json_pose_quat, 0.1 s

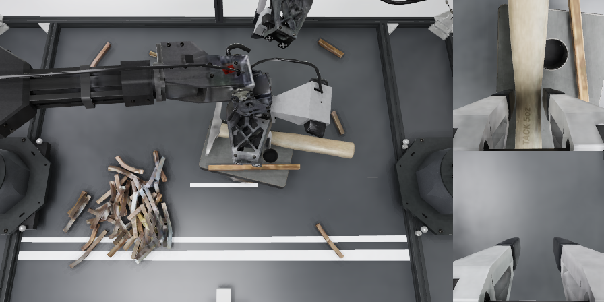R 291 -67 159, 7 50 -86, 99 -14 0, 27. L 72 -68 133, -2 -20 -98, -99 15 -1, 23. Camera -131 -13 704, 29 1 -96, 0 -100 -1
{"right": {"position": [0.291, -0.067, 0.159], "rotation": [0.173, -0.728, -0.634, -0.197], "gripper": 0.027}, "left": {"position": [0.072, -0.068, 0.133], "rotation": [0.074, 0.650, -0.753, 0.068], "gripper": 0.023}}

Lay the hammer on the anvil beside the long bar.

{"right": {"gripper": 0.028}, "left": {"position": [0.075, -0.071, 0.125], "rotation": [0.074, 0.650, -0.753, 0.070], "gripper": 0.000}}
